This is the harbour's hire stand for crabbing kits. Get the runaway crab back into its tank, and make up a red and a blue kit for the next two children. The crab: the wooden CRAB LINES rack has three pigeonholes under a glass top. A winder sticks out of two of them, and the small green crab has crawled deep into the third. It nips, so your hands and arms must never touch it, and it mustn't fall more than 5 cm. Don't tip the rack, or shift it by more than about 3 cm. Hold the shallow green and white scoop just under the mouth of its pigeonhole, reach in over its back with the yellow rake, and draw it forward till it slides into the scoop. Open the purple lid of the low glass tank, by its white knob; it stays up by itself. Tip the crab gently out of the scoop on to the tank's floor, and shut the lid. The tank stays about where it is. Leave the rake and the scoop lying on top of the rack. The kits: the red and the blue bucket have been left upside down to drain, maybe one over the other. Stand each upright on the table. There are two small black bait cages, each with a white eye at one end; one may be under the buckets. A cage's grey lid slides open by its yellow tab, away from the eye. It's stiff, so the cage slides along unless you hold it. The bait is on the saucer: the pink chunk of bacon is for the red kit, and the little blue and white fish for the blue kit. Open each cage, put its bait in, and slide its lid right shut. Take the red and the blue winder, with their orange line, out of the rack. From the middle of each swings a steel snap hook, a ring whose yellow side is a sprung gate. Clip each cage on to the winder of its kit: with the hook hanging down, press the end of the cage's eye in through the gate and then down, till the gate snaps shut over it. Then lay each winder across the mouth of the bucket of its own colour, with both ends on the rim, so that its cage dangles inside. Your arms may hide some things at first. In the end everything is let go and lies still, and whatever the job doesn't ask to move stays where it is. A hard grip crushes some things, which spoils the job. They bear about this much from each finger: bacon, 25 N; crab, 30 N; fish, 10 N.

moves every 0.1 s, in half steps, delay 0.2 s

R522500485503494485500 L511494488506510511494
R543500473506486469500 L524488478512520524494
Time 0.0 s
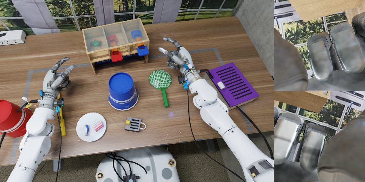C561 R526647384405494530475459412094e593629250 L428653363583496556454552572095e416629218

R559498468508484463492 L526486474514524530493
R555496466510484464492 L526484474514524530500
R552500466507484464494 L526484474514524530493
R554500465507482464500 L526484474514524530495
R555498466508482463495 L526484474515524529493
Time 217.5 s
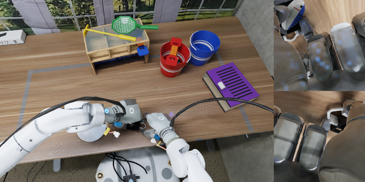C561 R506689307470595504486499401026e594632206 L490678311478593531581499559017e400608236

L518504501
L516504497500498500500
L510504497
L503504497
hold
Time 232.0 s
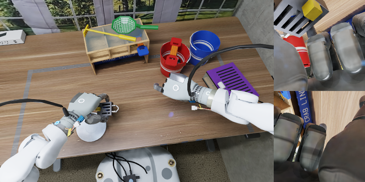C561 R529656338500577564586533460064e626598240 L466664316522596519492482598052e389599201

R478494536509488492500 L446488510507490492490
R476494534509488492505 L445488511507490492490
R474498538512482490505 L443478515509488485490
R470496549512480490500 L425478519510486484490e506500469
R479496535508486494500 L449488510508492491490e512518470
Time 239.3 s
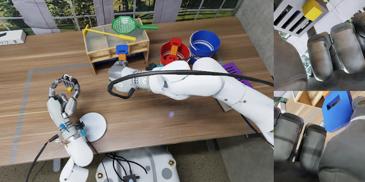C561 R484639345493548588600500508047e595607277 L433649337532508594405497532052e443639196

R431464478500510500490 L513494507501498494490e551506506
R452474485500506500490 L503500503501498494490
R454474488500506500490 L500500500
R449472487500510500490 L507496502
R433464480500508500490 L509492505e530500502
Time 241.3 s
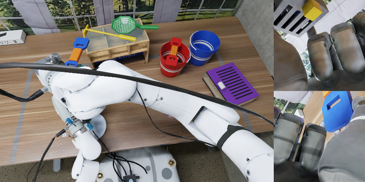C561 R443617333514548587599500484047e548605287 L438643341529506595404500530052e458640199

R490494498 L506500501e514498502
R496498498
hold
hold
hold
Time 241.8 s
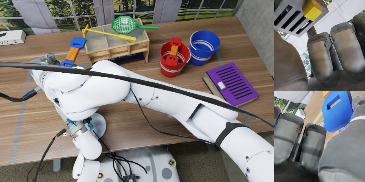C561 R442616333514547587599500484047e546603288 L438643341530506595405500530052e459640199

hold
hold
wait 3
L502482499
L500466500499498498490
L500462503
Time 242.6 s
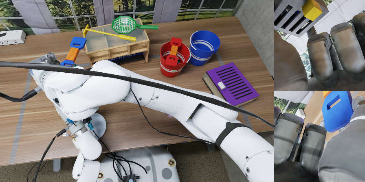C561 R442616333514547587599500484047e546603288 L438643341530506595405500530052e460640198

L502470506
L504486512
L507494518
L506498521e485502517
L505498519e484502518
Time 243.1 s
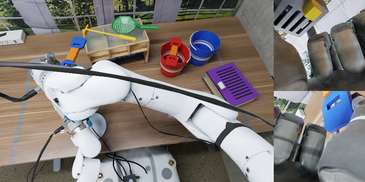C561 R442616333514547587599500484047e546603288 L438637343529506596404500529052e461639198

L507498518
L507498518
L504502515
L502504512
L501510507
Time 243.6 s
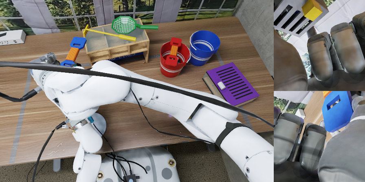C561 R442616333514547587599500484047e546603288 L439637346529506595404501529052e460640201

L501510504
L501514502
L500514503
L500508503
hold
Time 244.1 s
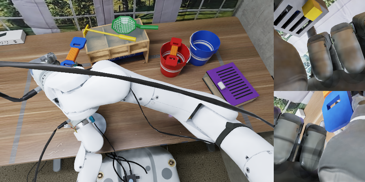C561 R442616333514547587599500484047e546603288 L439640347529506595404501529052e460640203

hold
hold
L500500503500500500529
L501500502500500500529
L500500500500500500523
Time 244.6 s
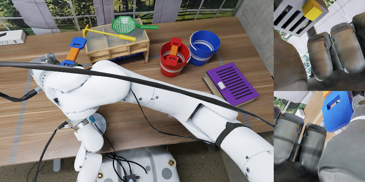C561 R442616333514547587599500484047e546603288 L439640347529506595404501529052e459640203

hold
hold
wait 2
L496500488
L494500477
L492500468
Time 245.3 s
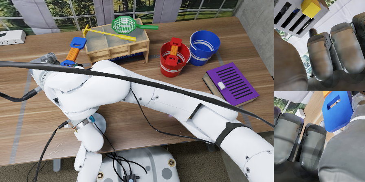C561 R442616333514547587599500484047e546603288 L439640347529506595404501529075e459640202

L489502468
R521492507 L487500467
R543484515 L487500467
R563478524502504499490e553486519 L489500468
R568480525e562484520 L489500468
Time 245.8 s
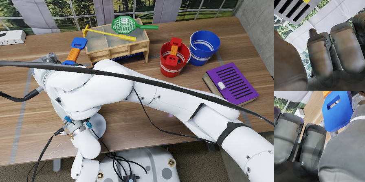C561 R445615334514548587599500484047e549603289 L437640340529506595404501529075e459640196

R545484518 L492502478
R544488516 L490502485
R557492516503500500490 L490500488
R571492525 L486500486
R569494522501504502490e572486504 L486500486
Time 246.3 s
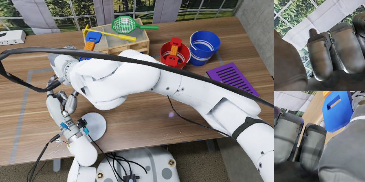C561 R460613339516546587598499482047e562601291 L435640335529506595404501529075e458639191

R570494523e577480503 L486500486
R573492524504504499490 L487500484
R547494514 L491502489
R547496514 L491502489
R559498516e562484488 L490500488
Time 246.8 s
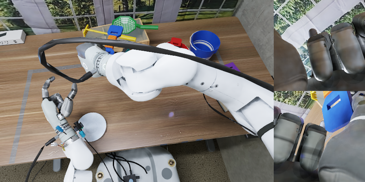C561 R476612344519545587598499479047e578599291 L432640332529506596404501529075e457639189

R575494527503504500490e574480484 L486500486
R549494517 L491500489
R547496514 L491500492
R558498515503502500490 L490500490
R575494527 L487500487
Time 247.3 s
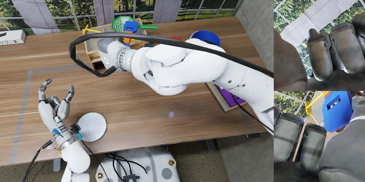C561 R489612347518545588598500480047e591596287 L430640330529506595404501529075e456638187

R548496515 L492500491
R549496517 L491500492
R558496518500502500490 L490500490
R577496525502506499490 L487500490
R549496517 L491502492
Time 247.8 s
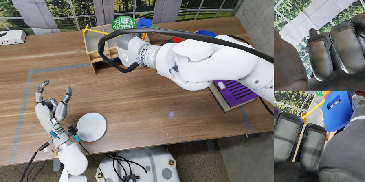C561 R504611352520543588597500478047e603593281 L427640328529506595404501529075e455638185

R549498517 L491500492
R559500522503502500490 L490500490
R578498530 L488500489
R548500518 L492500491
R549500520 L491500492
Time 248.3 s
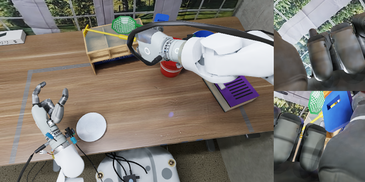C561 R518611357522542588597500476047e613588273 L424640326529506595404501529075e454638184

R558502525 L490500490
R579502534502504499490 L486500488
R549500522 L492500491
R546504522 L496500495
R554506526
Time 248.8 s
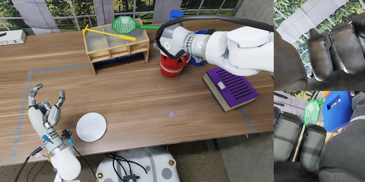C561 R531611362523541588597499475047e621583266 L422640324529506596404501529075e453637183

R576506537502506499490e516496469
R572506535e512508473
R570510533
R572508535
R573510536
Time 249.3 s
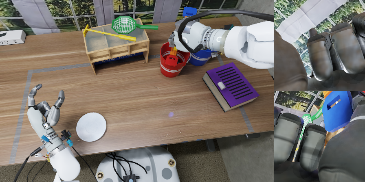C561 R545613369523541588597500475047e624581260 L422640324529506595404501529075e453637182

R570512539e500520490
R568512537e495532497
R567510536
R568508537
R564510536
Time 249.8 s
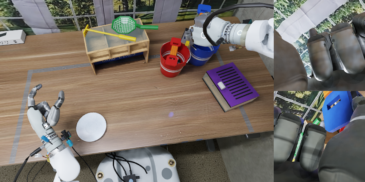C561 R561616378523541588597500475047e625583258 L422640324529506595404501529075e453637182

R542510523e493522503
R533504519e491526505
R528500516
R535500518
R528502516
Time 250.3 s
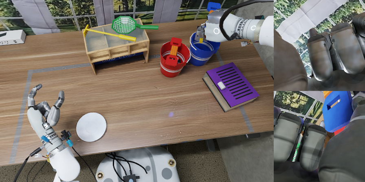C561 R572618384524541588597499474047e624585258 L422640324529506595404501529075e453637182

R523502512e494514505
R519502511e494518505
R512500508
R515500509
R515500509
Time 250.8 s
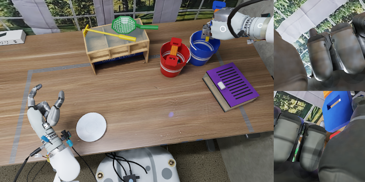C561 R577619386524541588597499474047e623586259 L422640324529506595404501529075e453637182

R515500509
R511500507
R505498503e497510503
Re496510501
hold
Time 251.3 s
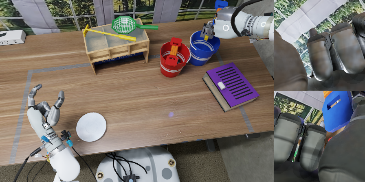C561 R579619388524541588596499474047e623586259 L422640324529506595404501529075e453637182

hold
hold
hold
hold
hold
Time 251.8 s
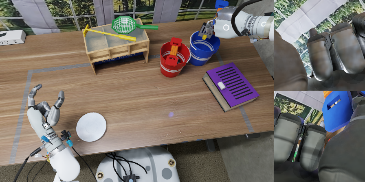C561 R579619388524541588596500474047e623587260 L422640324529506595404501529075e453637182

hold
hold
hold
hold
hold
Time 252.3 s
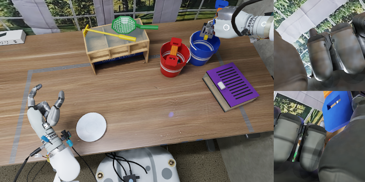C561 R579619388524541588596500474047e623587260 L422640324529506595404501529075e453637182

hold
hold
hold
hold
hold
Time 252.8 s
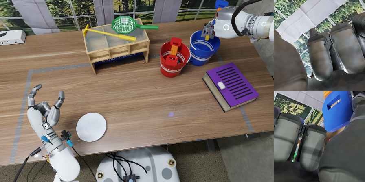C561 R579619388524541588596500474047e623587260 L422640324529506595404501529075e453637182

hold
hold
hold
hold
hold
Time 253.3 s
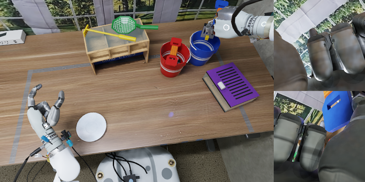C561 R579619388524541588596500474047e623587259 L422640324529506595404501529075e453637182

hold
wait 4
R498520501502498499490
R498540501
R499566498
R500578497
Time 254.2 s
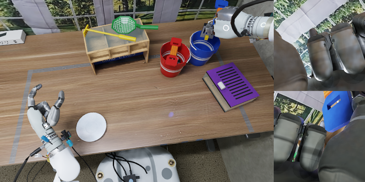C561 R579621388524539589597500474047e623589259 L422640324529506595404501529075e453637182

R500582497
R499580496
R500574497
R500566497
R500550497
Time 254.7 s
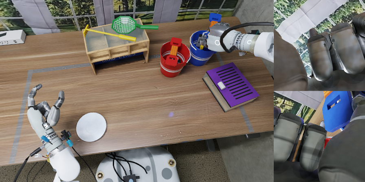C561 R579639388524540589597499475047e621595257 L422640324529506595404501529075e453637182

R500540497
R500532500
R502528499
R500524497
R500520500
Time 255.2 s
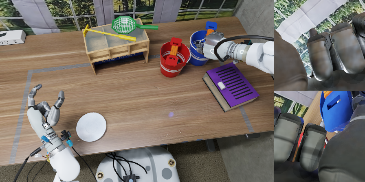C561 R579648388524540589597499475047e620598256 L422640324529506595404501529075e453637182

R500518500
R500516500
R500514500
R499518498
R499514498
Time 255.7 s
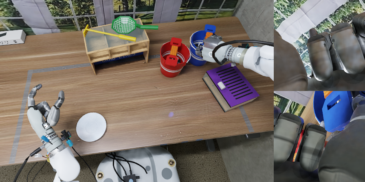C561 R579652388524540589597499474047e619600256 L422640324529506595404501529075e453637182

R500508500500500500528
R500502500501500502528
R500500500501500502525
R500506497500500500505
R502504499
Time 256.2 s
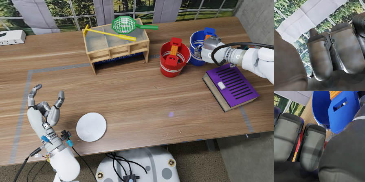C561 R579653388523539589597500475069e619600256 L422640324529506595404501529075e453637182

hold
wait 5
R497476490
R494452479
R493434475
R492434473
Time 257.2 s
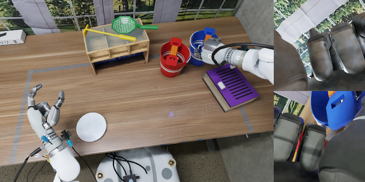C561 R579650386524540588597500474069e621599254 L422640324529506595404501529075e453637182

R488440463
R485440453
R484442441500498500509
R481444435500498500509
R482444433500500497510
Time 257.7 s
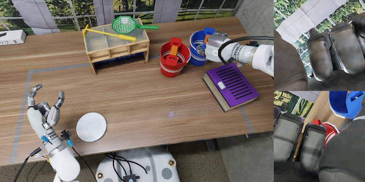C561 R575636376523540589597501475073e626593247 L422640324529506595404501529075e453637182

R482442433502500499507e508510455
R489462460e502514473
R497482487
R500494500
hold
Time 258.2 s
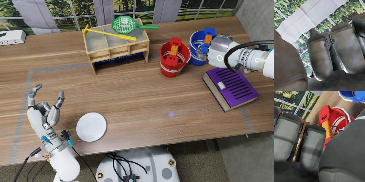C561 R572626364523540589597500475083e629592239 L422640324529506595404501529075e453637182

hold
hold
hold
hold
hold
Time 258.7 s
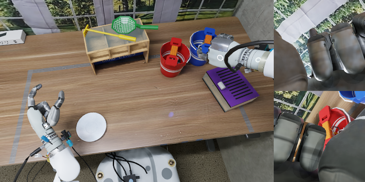C561 R572626364523540589597500475083e629592239 L422640324529506595404501529075e453637182

hold
hold
hold
hold
hold
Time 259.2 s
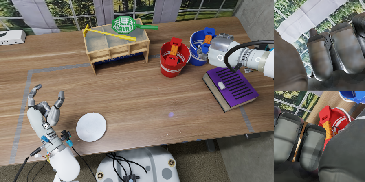C561 R572626364523540589597500475083e629592239 L422640324529506595404501529075e453637182

hold
hold
hold
hold
hold
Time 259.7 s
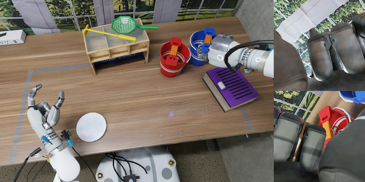C561 R572626364523540589597500475083e629592239 L422640324529506595404501529075e453637182

done
